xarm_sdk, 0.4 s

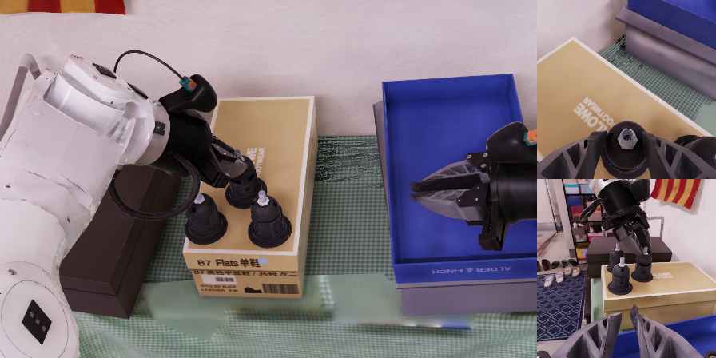R 552 -2 213, 17 93 -34, 98 -18 -1, 15. L 641 228 162, 38 -48 -79, -75 -66 4, 34. Camera -2 3 957, 61 18 -78, 11 -98 -14
right.set_servo_cartesian([551.9, -1.9, 213.3, -178.9, -70.4, 78.6])
right.set_gripper_position(145)
left.set_servo_cartesian([641.3, 227.8, 162.1, 176.9, -37.6, -46.5])
left.set_gripper_position(325)

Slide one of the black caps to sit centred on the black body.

right.set_servo_cartesian([552.0, -1.9, 213.3, -178.9, -70.4, 78.6])
right.set_gripper_position(146)
left.set_servo_cartesian([641.1, 227.7, 157.6, 176.7, -37.5, -46.3])
left.set_gripper_position(222)
